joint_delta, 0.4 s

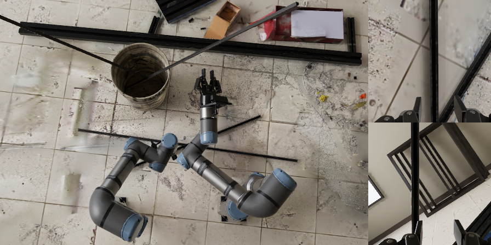R joints -41 -86 -110 17 41 32, 598 -157 578, 100 0 0, 0 -84 -54, 44. L joints -118 -91 -124 -54 90 -139, 318 14 92, 0 -1 -100, 93 37 0, 44. Camera -4 -3 2386, 20 -2 -98, -1 -100 2

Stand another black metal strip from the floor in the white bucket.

R500500500500500500501 L499483487530499499499
